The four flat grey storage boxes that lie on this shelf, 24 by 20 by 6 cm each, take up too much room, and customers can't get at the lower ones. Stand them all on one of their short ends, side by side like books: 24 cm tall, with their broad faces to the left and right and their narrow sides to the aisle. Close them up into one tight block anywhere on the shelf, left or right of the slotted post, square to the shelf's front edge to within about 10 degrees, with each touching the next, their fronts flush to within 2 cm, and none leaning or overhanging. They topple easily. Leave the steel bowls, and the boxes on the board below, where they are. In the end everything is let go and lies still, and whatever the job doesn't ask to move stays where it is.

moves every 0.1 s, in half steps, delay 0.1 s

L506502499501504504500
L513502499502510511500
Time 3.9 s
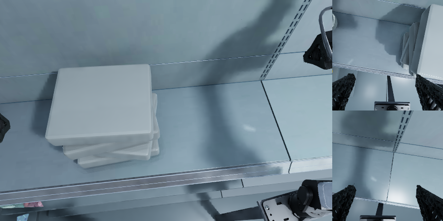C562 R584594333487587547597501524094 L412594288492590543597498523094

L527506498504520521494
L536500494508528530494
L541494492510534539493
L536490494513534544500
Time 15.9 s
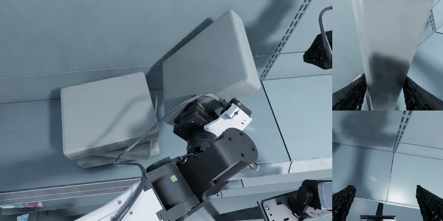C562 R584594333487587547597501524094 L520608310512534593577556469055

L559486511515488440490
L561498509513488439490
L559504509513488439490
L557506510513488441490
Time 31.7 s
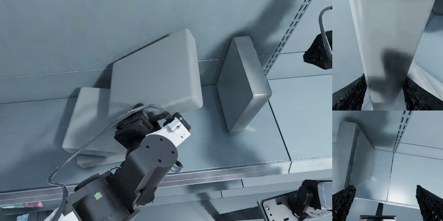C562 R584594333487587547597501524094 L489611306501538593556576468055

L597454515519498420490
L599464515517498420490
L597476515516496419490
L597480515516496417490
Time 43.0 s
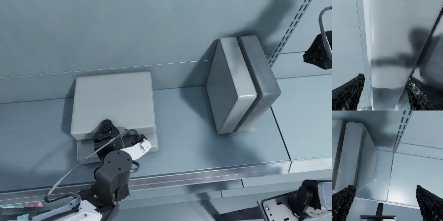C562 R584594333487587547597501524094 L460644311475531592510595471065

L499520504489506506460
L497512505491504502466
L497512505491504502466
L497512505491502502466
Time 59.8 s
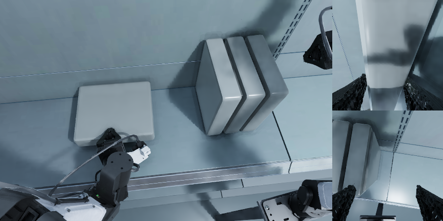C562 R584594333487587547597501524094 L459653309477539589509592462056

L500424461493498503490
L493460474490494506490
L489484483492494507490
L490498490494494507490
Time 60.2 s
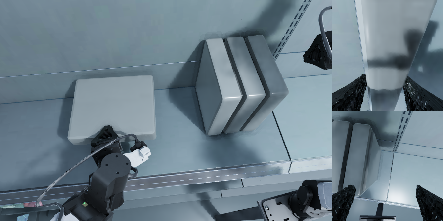C562 R584594333487587547597501524094 L461641305480540590508592461056

L493494494499494504490
L496486499504494501490
L498480502507494497490
L500478502507494497490
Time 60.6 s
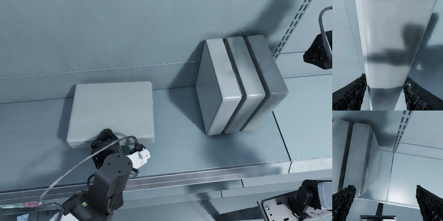C562 R584594333487587547597501524094 L460644304478543587505590457056

L500478502509494498490
L499476504509494498490
L501474504509496496490
L499474504509496496490
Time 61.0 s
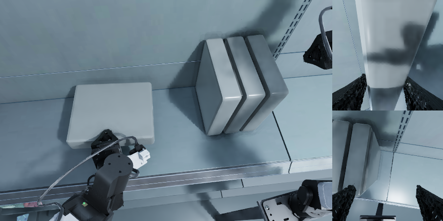C562 R584594333487587547597501524094 L460644304478544587505590456056

L501474504509496496490
L501474504509496496490
L501474504509496496490
L501474504509496496490
L499474504509496496490
L499476504509496496490
L501478504509496498490
L501482504507496497490
L501484504507496497490
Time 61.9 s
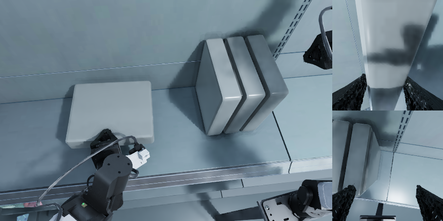C562 R584594333487587547597501524094 L460643304478543588506590457056

L501484504507496497490
L501484504507498497490
L503484505505498497490
L503484505505498497490
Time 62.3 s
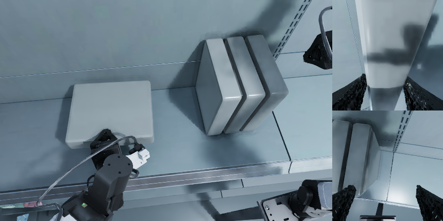C562 R584594333487587547597501524094 L459643304477542588506590458056

L503484505505498497490
L509484506506498491490
L517482508508498483490
L527482508510498472490
L537486510510500463490
L545486510512500455490
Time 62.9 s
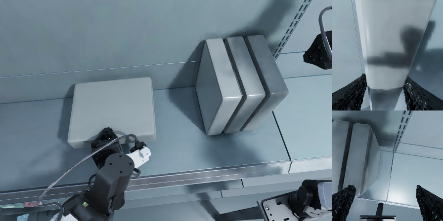C562 R584594333487587547597501524094 L462641304479542588515591461056

L553486511511502449490
L561484513512502443490
L563484514513502441490
L564484514511502439490
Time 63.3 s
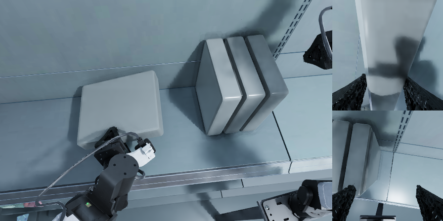C562 R584594333487587547597501524094 L466640304487542590532588464056

L564482514511504439490
L566478516511504439490
L566476514512504437490
L568474515512504437490
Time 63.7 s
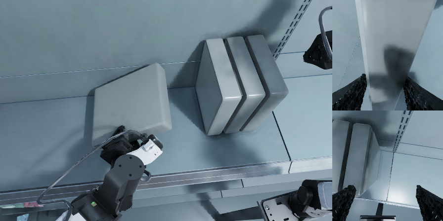C562 R584594333487587547597501524094 L473639305497541591554578467056

L568472515512502437490
L568472515512502437490
L566470514512504437490
L565470512512504437490
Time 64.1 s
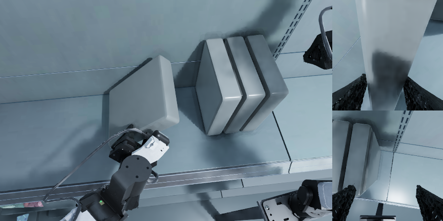C562 R584594333487587547597501524094 L481638306506538592572562470056

L565470512512504437490
L569470513512504437490
L569470513512504435490
L569470513512504435490
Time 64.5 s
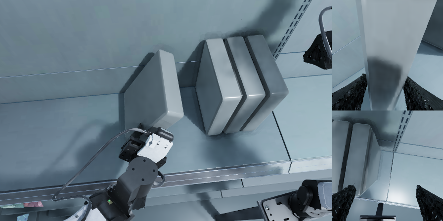C562 R584594333487587547597501524094 L487637307514533593586543472056

L567470511510504435490
L569468511510506435490
L569468511510506435490
L581472514510506437490
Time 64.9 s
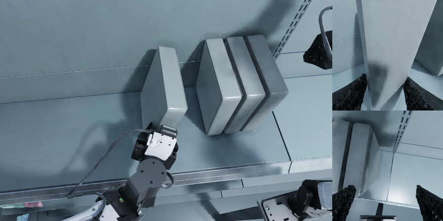C562 R584594333487587547597501524094 L495637308521526594594519473056

L589474515510506437490
L592478520508506453490
L585480523509502467490
L573482524509500479490
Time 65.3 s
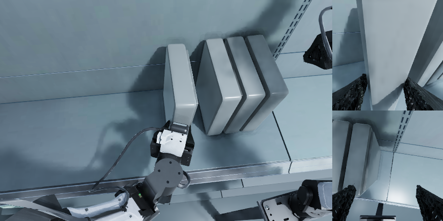C562 R584594333487587547597501524094 L510636311529519594596495471056

L563490522507500487490
L551500517506500493490
L548506517503498495490
L548510513
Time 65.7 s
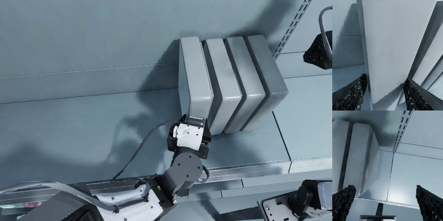C562 R584594333487587547597501524094 L518635314530515594595491471056

L549512509
L547518508
L547522508
L540522505500508500490
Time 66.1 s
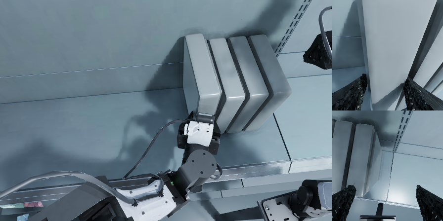C562 R584594333487587547597501524094 L523635316526513596596490475056

L529526506500508500490
L521528505500510502490
L519530508500510500490
L518524510500510500490
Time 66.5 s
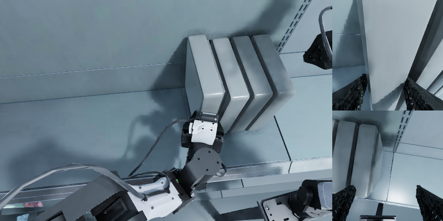C562 R584594333487587547597501524094 L525638318525514596597490476056

L517520508502510498490
L515518505503510497490
L513520505503510497490
L511518505503510497490
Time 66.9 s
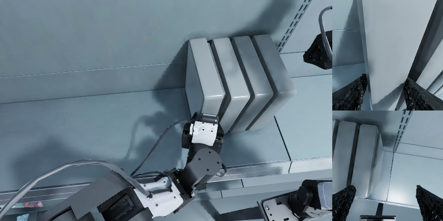C562 R584594333487587547597501524094 L526640318525515596597491476056

L512516503502510498490
L512516503502510498490
L512516503502510498490
L512516503502510498490
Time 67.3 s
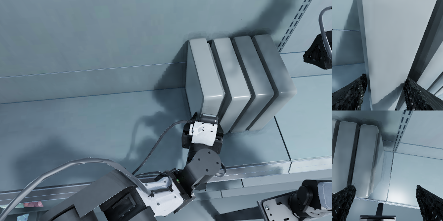C562 R584594333487587547597501524094 L526640318525514596597490476056

L512516503500510498490
L512516503500510500490
L512516503500510500490
L512516503500510500490
L512516503500510500490
L512516503500510500490
L508508502500504500490
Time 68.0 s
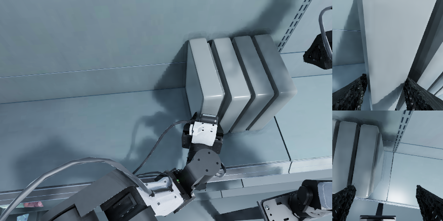C562 R584594333487587547597501524094 L526640318525514596596490476056

L502500500500500502490
L500500500500500502514
L500500500500500502511
L497494485500502502512
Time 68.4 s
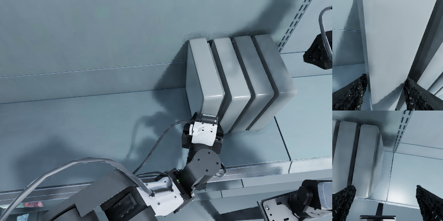C562 R584594333487587547597501524094 L526640318526514596596490476067

L492490470
L483480445499500504506
L476470421499500504505
L475474427
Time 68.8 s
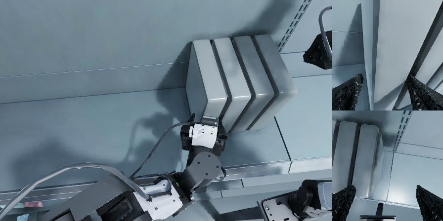C562 R584594333487587547597501524094 L526638314527513596596489475071

L476472440490498506500
L478472450481496510500
L481468447473496512500
L486466444470496514500
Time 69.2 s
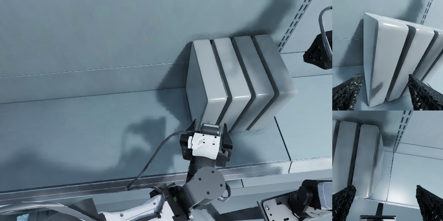C562 R584594333487587547597501524094 L525627306528512595595484474072

L489470446468498516500
L487478448467496519500
L480506461473496523500
L477528474480496524500
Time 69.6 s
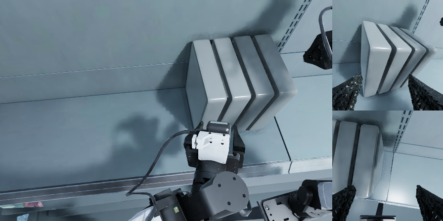C562 R584594333487587547597501524094 L527614298530520593594477475072

L472546486486496526500
L475542491491496523500
L479532491494498517500
L481526492495498515500
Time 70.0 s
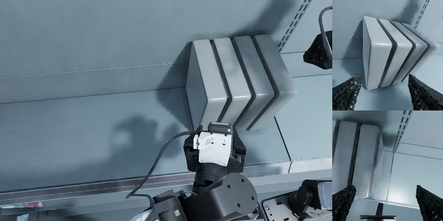C562 R584594333487587547597501524094 L526615297529526592595479476072

L481524492495498515500
L483524492497498516500
L483522492497498514500
L483522492497498514500
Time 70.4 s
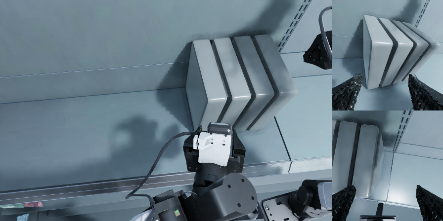C562 R584594333487587547597501524094 L526615297528527592595480477072

L483522492497498514500
L483522492497498514500
L483522492497498514500
L483522492497498514500
L485520493497498514500
L487518493497498512500
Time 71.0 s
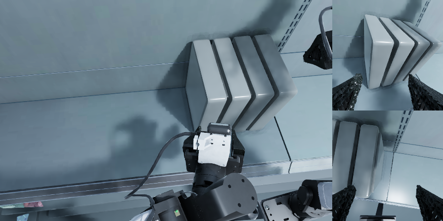C562 R584594333487587547597501524094 L525616297527528592596481477072

L489514495498500508500
L491510496
L493508496
L493506496
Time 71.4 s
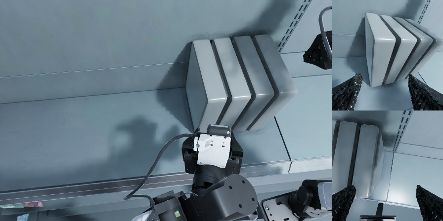C562 R584594333487587547597501524094 L525617296526529592596484478072

L492506498
L495506497
L495506497
L494506499
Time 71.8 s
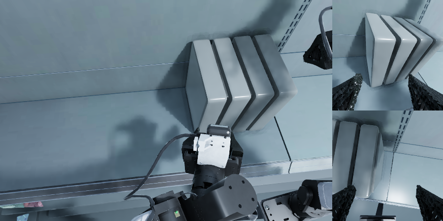C562 R584594333487587547597501524094 L525617296526529592596484478072

L494506499
L495506497
L495506497
L494506499
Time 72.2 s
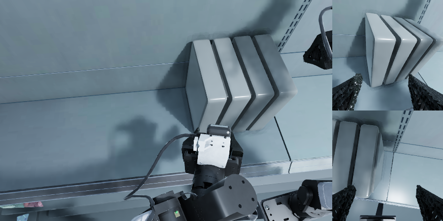C562 R584594333487587547597501524094 L525617296526529592596484478072

L494506499
L494506499
L495506497
L494506499
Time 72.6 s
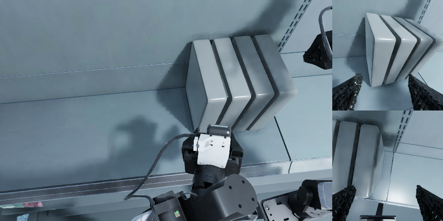C562 R584594333487587547597501524094 L525617296526529592596484478072

L494506499
L495506497
L495506497
done
